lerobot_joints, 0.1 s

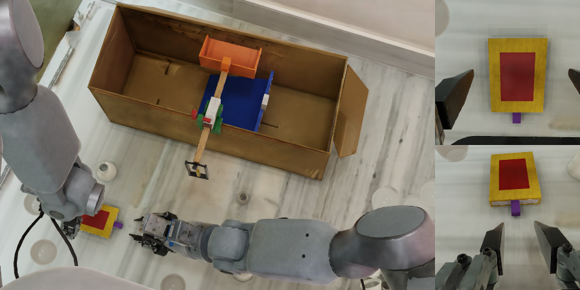R joints -16 84 -100 68 52 8 4, 216 216 43, -1 77 -64, 100 2 0, 32. L joints -20 -66 145 -101 108 -19 18, 214 341 60, -1 18 -98, 100 1 0, 91. Camera 110 -14 1211, 29 9 -95, 30 -95 0
{"right_j1.pos": -15.5, "right_j2.pos": 83.5, "right_j3.pos": -99.8, "right_j4.pos": 68.0, "right_j5.pos": 52.3, "right_j6.pos": 8.1, "right_j7.pos": 3.8, "right_grip.pos": 31, "left_j1.pos": -19.6, "left_j2.pos": -65.8, "left_j3.pos": 144.8, "left_j4.pos": -101.2, "left_j5.pos": 108.5, "left_j6.pos": -19.3, "left_j7.pos": 18.0, "left_grip.pos": 90}

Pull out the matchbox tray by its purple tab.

{"right_j1.pos": -17.9, "right_j2.pos": 86.9, "right_j3.pos": -99.3, "right_j4.pos": 63.0, "right_j5.pos": 52.7, "right_j6.pos": 8.5, "right_j7.pos": 2.7, "right_grip.pos": 31, "left_j1.pos": -15.8, "left_j2.pos": -66.1, "left_j3.pos": 144.0, "left_j4.pos": -96.9, "left_j5.pos": 108.7, "left_j6.pos": -18.2, "left_j7.pos": 17.3, "left_grip.pos": 91}
